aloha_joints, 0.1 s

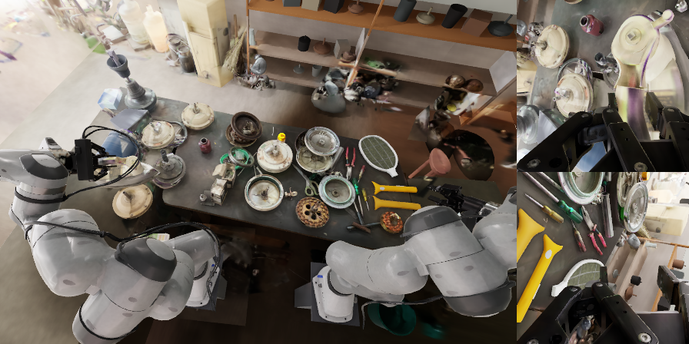R joints -30 -7 -38 -131 48 98 -39, 332 -627 317, 64 53 -55, 39 39 83, 53. L joints 26 -34 35 -135 -22 110 -29, 291 621 407, 56 -28 -78, -82 -14 -55, 33. Camera -139 45 1180, 50 3 -87, 9 -100 2
[0.447, -0.593, 0.610, -2.348, -0.376, 1.913, -0.501, 0.38, -0.532, -0.128, -0.669, -2.281, 0.846, 1.703, -0.682, 0.61]

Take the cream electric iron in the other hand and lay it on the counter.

[0.460, -0.552, 0.653, -2.319, -0.374, 1.928, -0.494, 0.00, -0.551, -0.052, -0.707, -2.241, 0.903, 1.691, -0.706, 0.60]
